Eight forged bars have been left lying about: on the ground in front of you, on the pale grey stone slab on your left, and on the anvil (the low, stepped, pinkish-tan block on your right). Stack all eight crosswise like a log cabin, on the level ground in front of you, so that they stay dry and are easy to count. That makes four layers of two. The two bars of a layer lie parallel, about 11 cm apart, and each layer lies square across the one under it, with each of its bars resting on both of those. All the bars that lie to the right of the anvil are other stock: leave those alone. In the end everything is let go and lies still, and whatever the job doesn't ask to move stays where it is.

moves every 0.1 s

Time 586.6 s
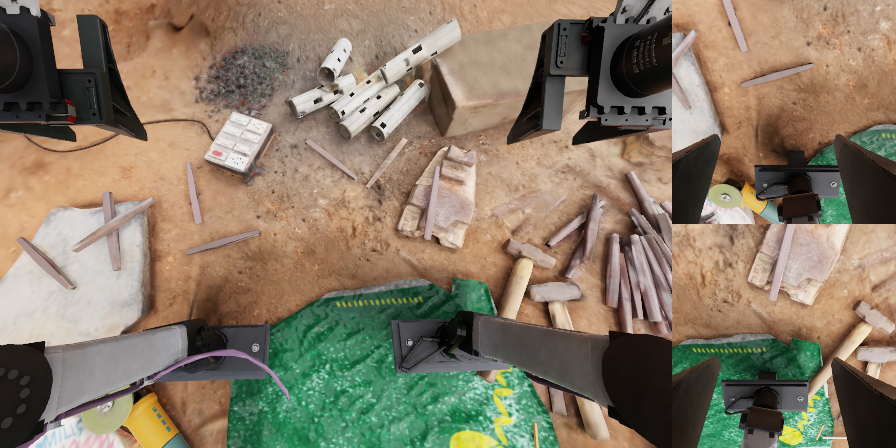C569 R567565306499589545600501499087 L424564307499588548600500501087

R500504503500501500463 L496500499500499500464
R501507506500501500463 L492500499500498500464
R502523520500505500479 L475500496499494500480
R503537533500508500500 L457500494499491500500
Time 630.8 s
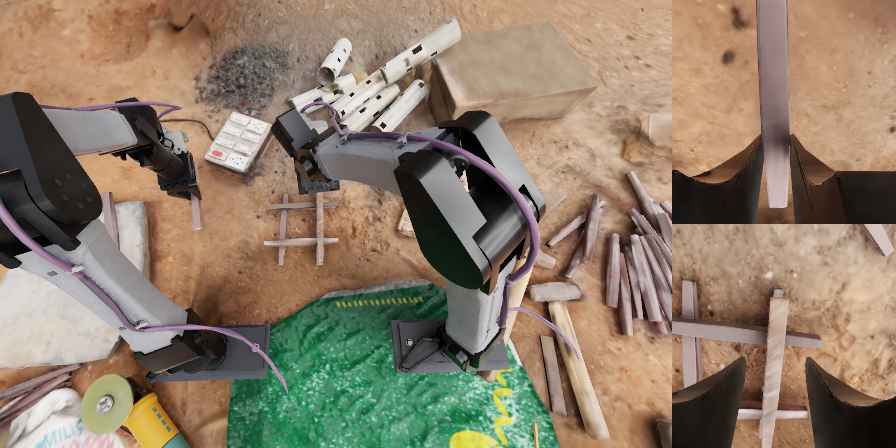C569 R488640335494587549599499514046 L406649328496598517598500522019

R503483582508460496500 L581469487505509501490
R504499577506458494500 L581479481503507500490
R502502572505458495500 L578480481503506500490
R500497571507458497500 L577477483505505501490
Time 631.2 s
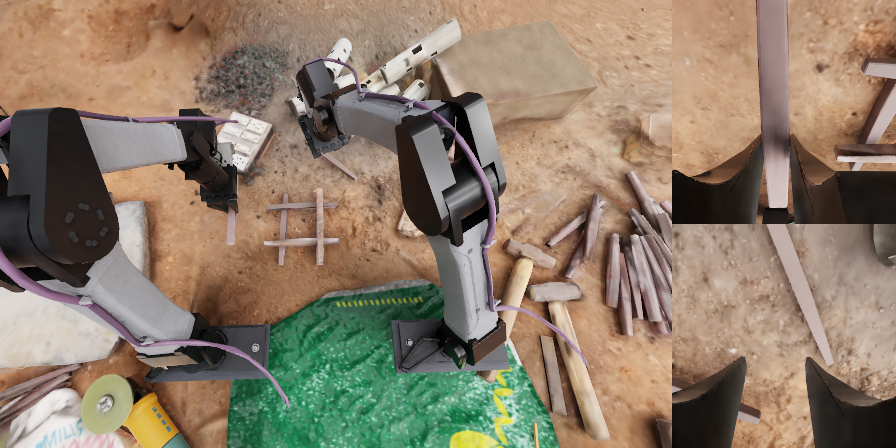C569 R492641362481585549589494545046 L434649317499599512600500508019

R497501555506465499500 L576476484505505501490
R496508538505471499500 L575478482504504500490
R495516515501480499500 L558491487503501500490
R494519503500486499500 L542503492503499500490
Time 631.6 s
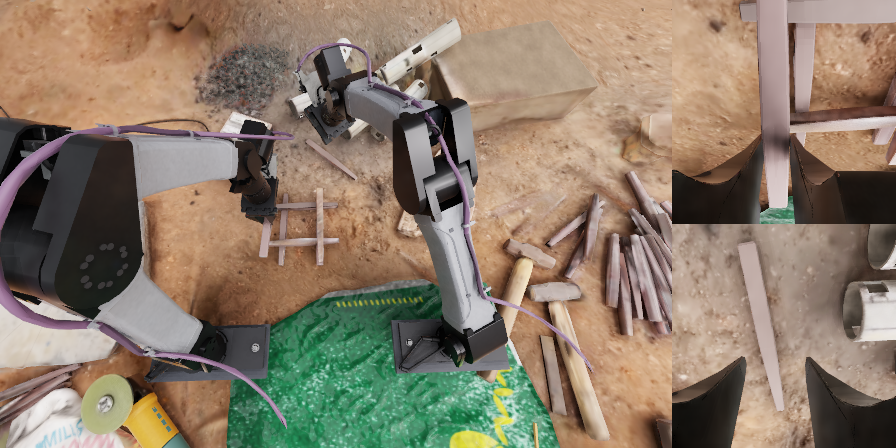C569 R495646374472585545577491563046 L456648309500599510600500497019

R493510499500491500500 L522509499504497500490
R494501501501494501500 L510513504504496501490
R494497502502495501500 L504507502502497501490
R494497502502495501500 L504500501
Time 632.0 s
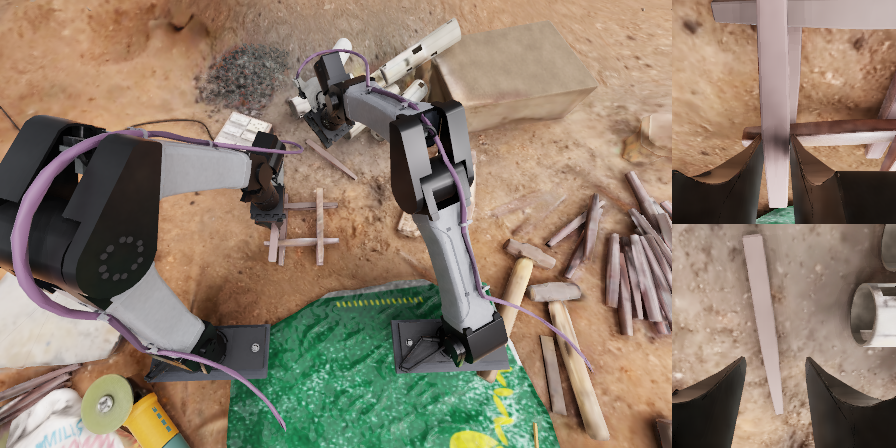C569 R494648374471585544575491566046 L458653308500599511600500501019

R494497502501496501500 L506494504503499500490
R495497501501496501500 L506493506504500500490
R495497501501497501500 L506493506504500500490
R496497501 L505493505503500500490
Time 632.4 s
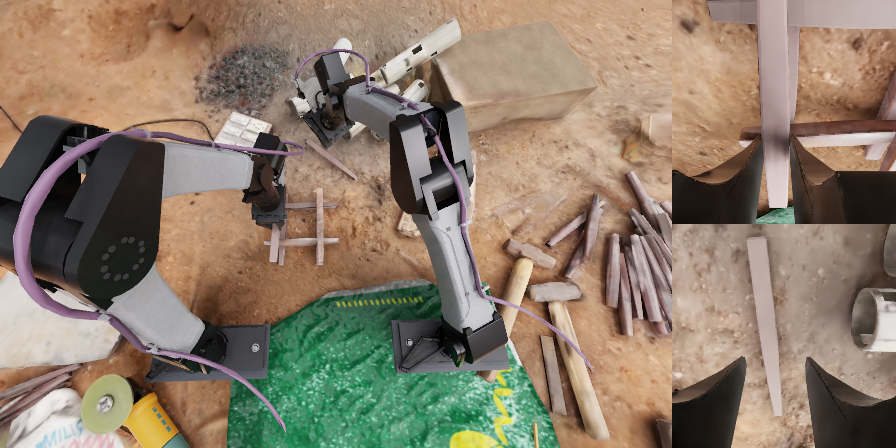C569 R494648374470585543573491568046 L459654308499599512600501501019

R497497501 L504493505
R497497501 L502493505
R498499500 L502493505
L502493505
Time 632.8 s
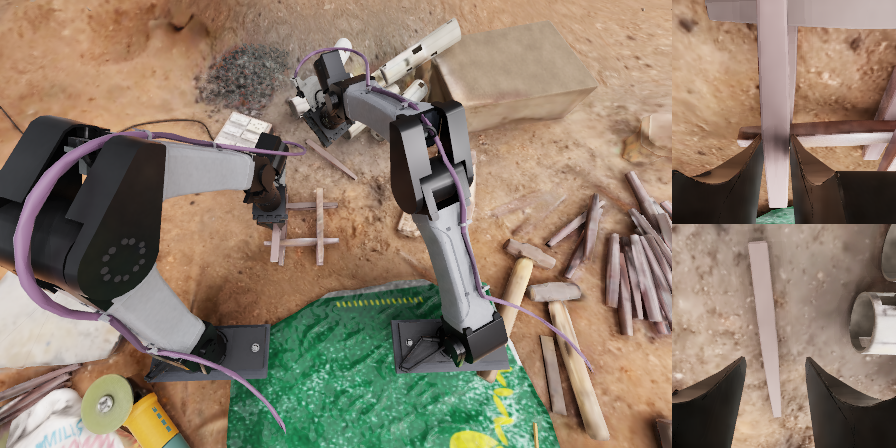C569 R493647374469585543572491568046 L459653308499599512600501501019

L502494505
L501495504
L501497503
L501498503
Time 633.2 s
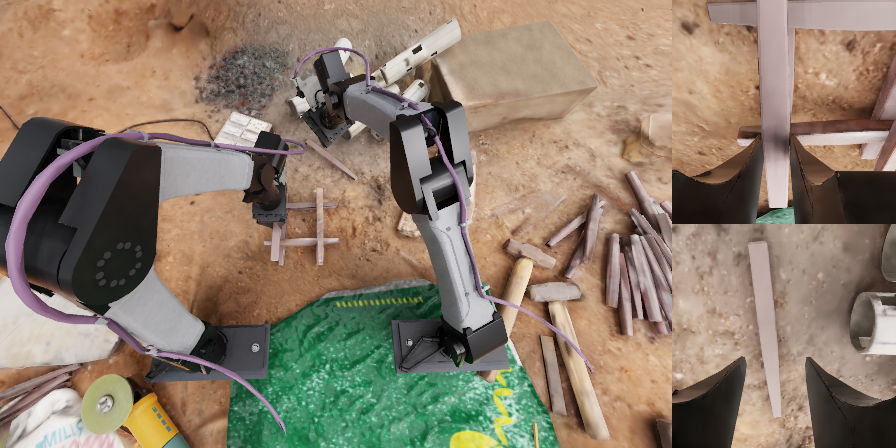C569 R493647374469585543572491568046 L460652308499599513600501501019

L501498503
L501498503
L501498503
L501498503
L501499503
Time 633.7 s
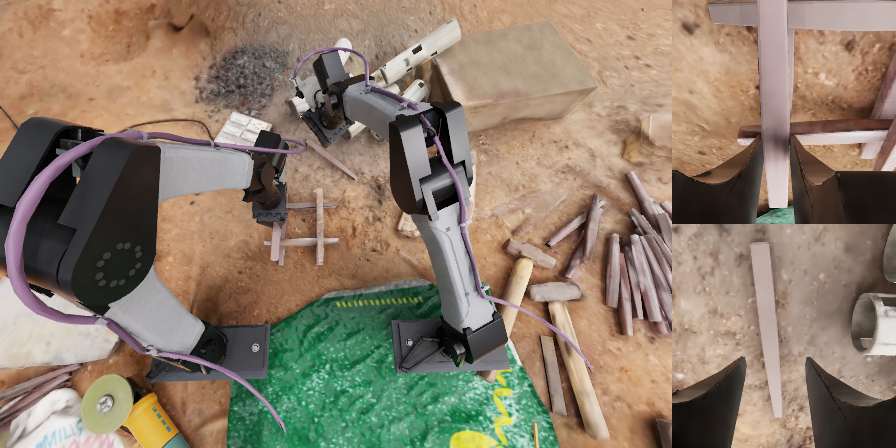C569 R493647374469585543572491569046 L460652309499599513600501501019

hold
hold
hold
hold
R500508500500499500508 L500506500498500500490
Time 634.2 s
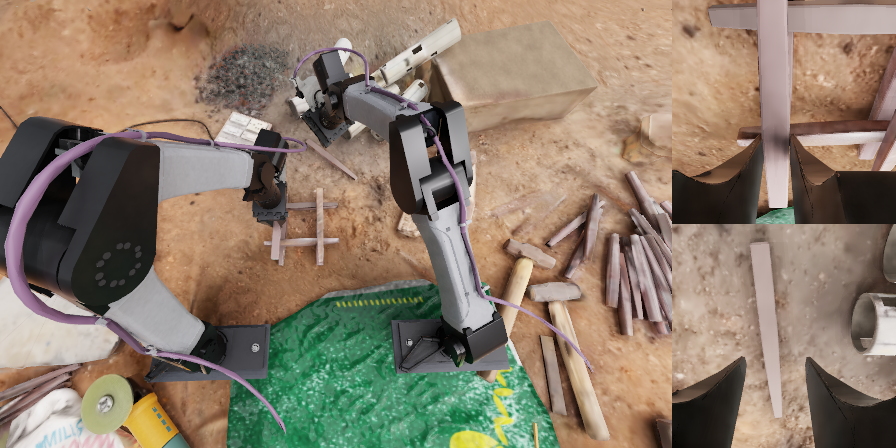C569 R493647374469584544572491569048 L460652309499599514600500501019

R500516499500499500508 L501512500497500500490
R500533496499498499505 L501518500495499500490
R501549490496496498500 L501526497494499500490
R504559485494496496500 L500525494494499500490
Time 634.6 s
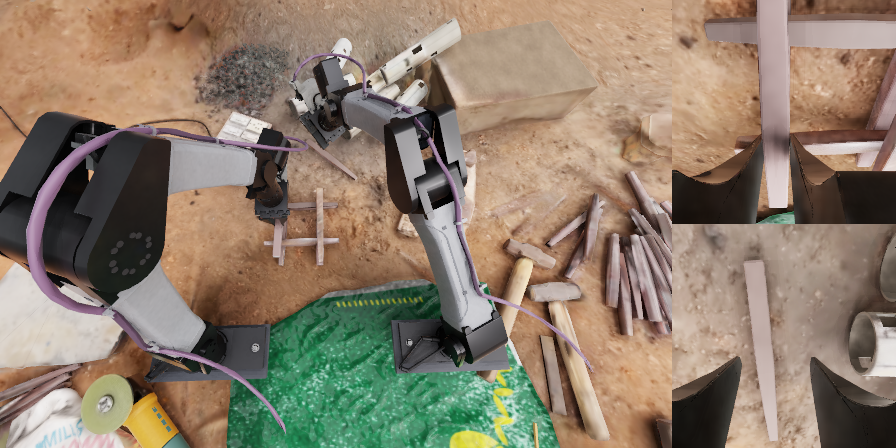C569 R491650377467582547572489569053 L461653311499599514600501501019

R505563482492497496500 L500518493495499500490
R505549484494498496500 L500512494496499499490
R504534487495498497500 L500511495496499499490
R504519490497499498500 L500511495496499499490
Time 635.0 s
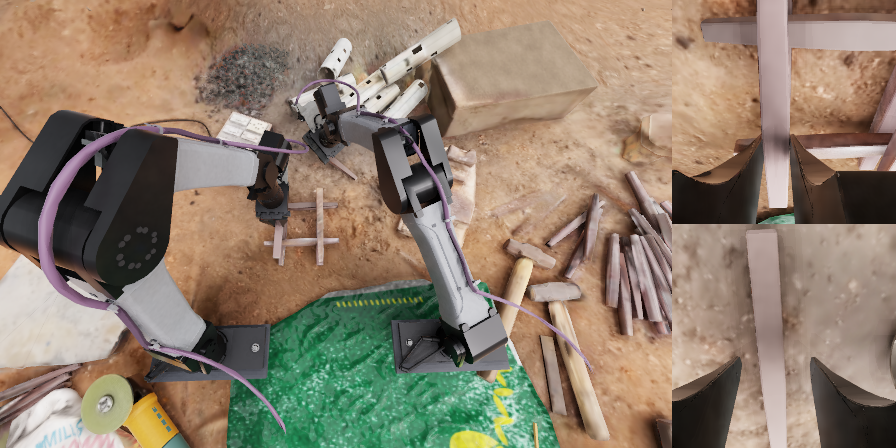C569 R492666374469585543570491570053 L460655311499599512600501501019

R503511492 L500511495496499499490
R503508492 L500513495497499500490
R504509491497499499500 L500513497
R504509491497499499500 L500509497
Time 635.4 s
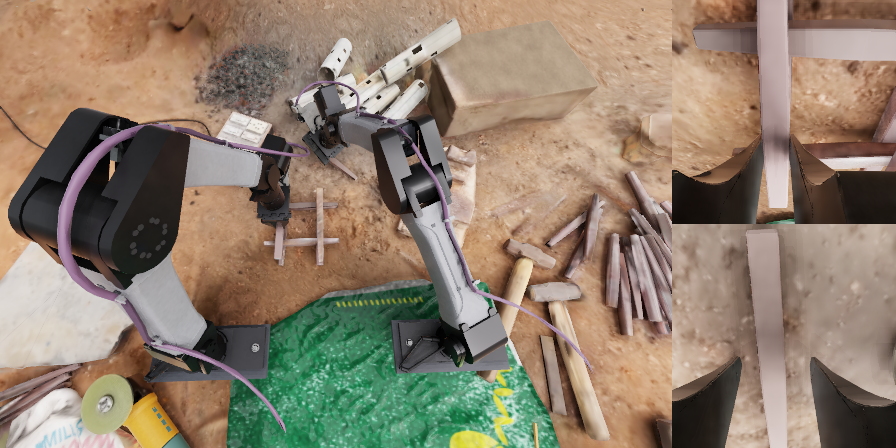C569 R492667375469585543570490571053 L460658311498599511600501502019

R504508492 L499506495
R504508492497499499460 L499504494498500500529
R504508492497499499460 L499504494498500500529
R504507493498500499464 L499504494498500500523
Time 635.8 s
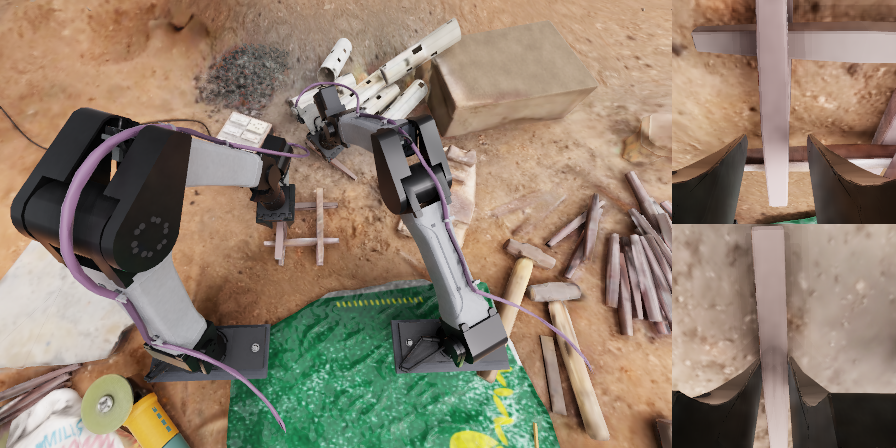C569 R492667374468585542569491572019 L461658311499599511600501502046

R504506494498500499482 L499504494
R504506495498501499482 L499504494
R504506495498501499482 L499504494
R504505495 L498504494
R504498495 L498499495
R504490495 L498493496
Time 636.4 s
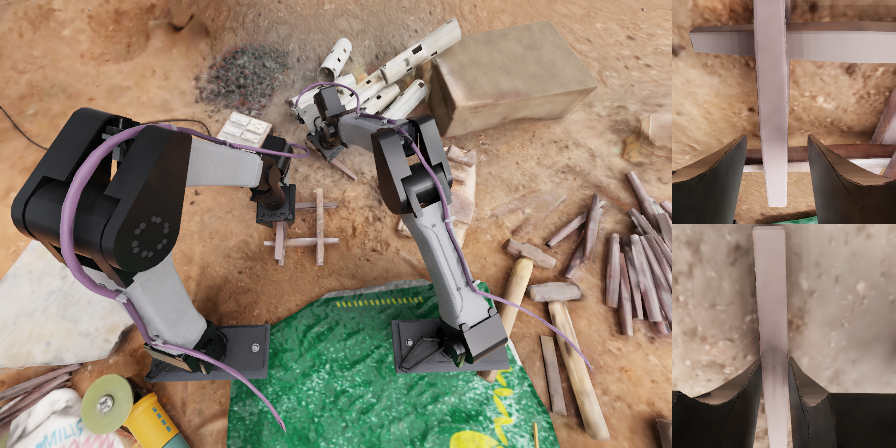C569 R492667374468585542569490572019 L461659310499599511600501502046

R502470493498500499490 L498476500500500500500
R501451491498499499490 L498459507503500499500
R492431479499491500490 L486439517509499498509
R479411474503484503490 L473425525514498497509
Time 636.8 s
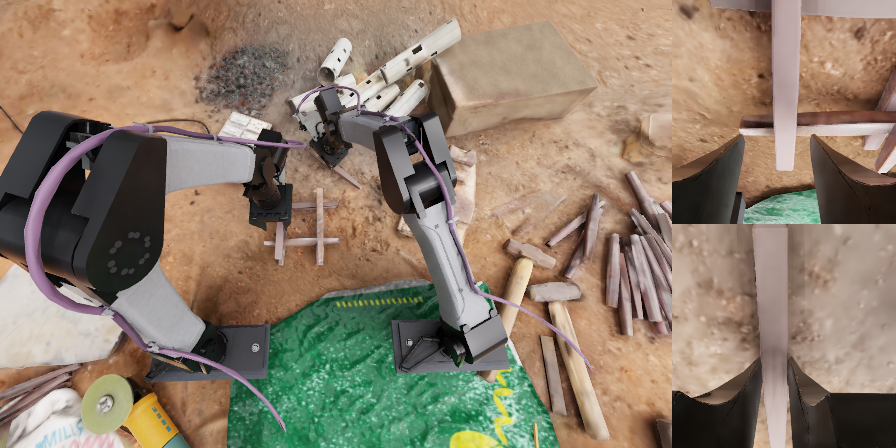C569 R495667363473592528566496575019 L458649308498600507600502503052

R464401464506474507490 L449422523515496499505
R451398458509467510490 L434426517514496500500
R448415450508463510490 L427439513513497501500
R451436443505462508490 L425449511512498502500
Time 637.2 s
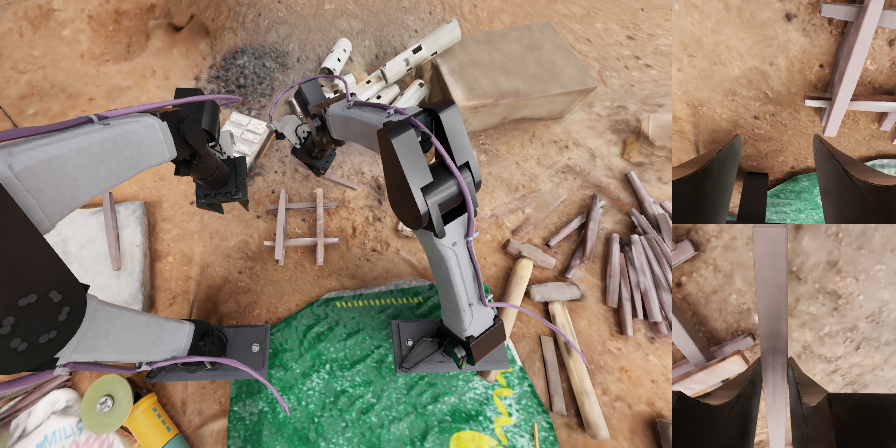C569 R483650345463592516539500592019 L436629311498599517599500514055

R458455442503463507490 L424465511512500503500
R464464444502465506490 L423476511512500504500
R471474463504474506490 L423485510511500504500
R475481482506481508490 L423488509510501504500
